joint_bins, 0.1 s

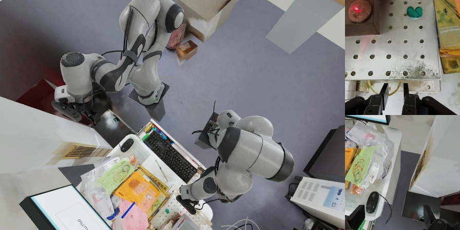R joints -4 -65 -6 -162 -3 127 -10, 349 -358 396, 48 -2 -88, 3 -100 4, 88. L joints -24 10 28 -166 25 202 -13, 441 281 74, 44 -6 -90, -18 -98 -2, 27. Camera 270 86 1169, -21 -13 -97, -53 85 0

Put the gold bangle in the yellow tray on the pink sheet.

128 128 128 128 128 128 128 253 129 130 127 129 128 129 127 76
